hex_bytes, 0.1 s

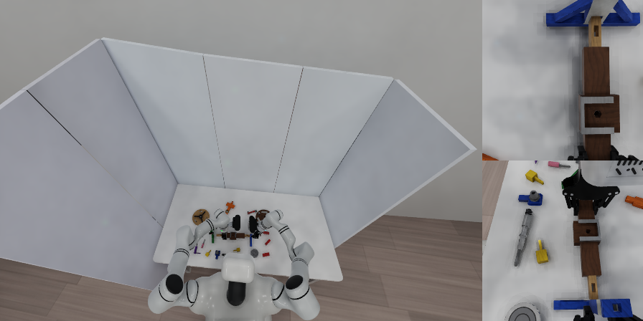R 55 1262 398, -34 94 1, 2 0 100, 24. L -132 1302 404, -1 100 -1, -3 -1 -100, 30. Camera 1334, -1 77 63, 100 2 0

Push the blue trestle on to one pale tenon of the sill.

800800800800800800FFF8068027FE800800800FFF
